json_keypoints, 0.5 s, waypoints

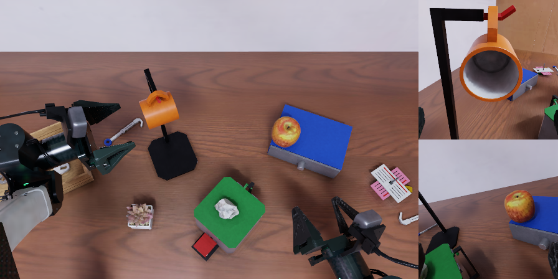R 233 -202 185, 94 32 -6, 29 -90 -34, 96. L 383 172 242, 41 -91 0, -91 -41 1, 85. Camera 74 -4 803, 44 1 -90, 0 -100 -1
{"right": {"points": [119.9, -240.4, 191.8, 216.7, -149.7, 204.7, 249.8, -253.7, 165.1]}, "left": {"points": [334.4, 281.2, 242.6, 335.4, 150.3, 242.6, 431.1, 192.9, 241.6]}}

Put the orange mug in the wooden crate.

{"left": {"points": [340.1, 278.6, 248.5, 339.7, 147.9, 248.1, 434.9, 188.6, 248.5]}}
